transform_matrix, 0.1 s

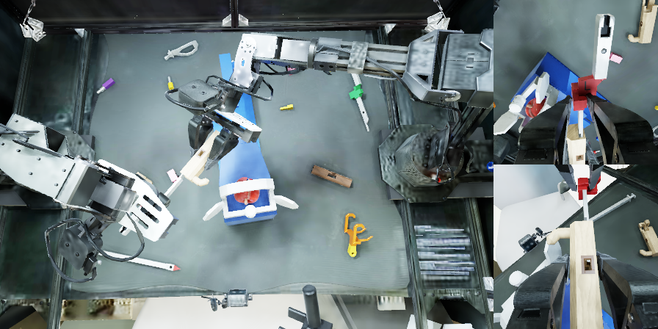R -43 60 242, -75 46 -48, 60 77 -21, 25. L -123 132 255, 0 -12 -99, 61 79 -9, 14. Camera -198 -18 812, 25 -1 -97, -2 -100 1
right matrix: -0.275 0.602 -0.750 -0.043 0.446 0.771 0.455 0.060 0.852 -0.209 -0.480 0.242; gripper: 0.025
left matrix: -0.791 0.612 0.004 -0.123 0.608 0.786 -0.117 0.132 -0.075 -0.090 -0.993 0.255; gripper: 0.014

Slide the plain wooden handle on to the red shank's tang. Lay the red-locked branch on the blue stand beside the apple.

right matrix: -0.275 0.601 -0.751 -0.044 0.446 0.771 0.454 0.060 0.852 -0.210 -0.480 0.242; gripper: 0.000
left matrix: -0.790 0.613 0.017 -0.109 0.607 0.786 -0.118 0.122 -0.086 -0.083 -0.993 0.254; gripper: 0.000
